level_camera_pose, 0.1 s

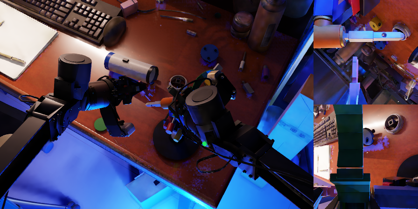R 34 674 375, -34 60 73, 60 73 -32, 28. L -59 671 414, 74 50 45, -66 68 32, 8. Camera 879, -3 88 48, 100 3 0
R508668344466560573560573468028 L485668354574550545434568532008

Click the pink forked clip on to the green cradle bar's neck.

R508669343465560572560573468000 L487667353575548545436569534000
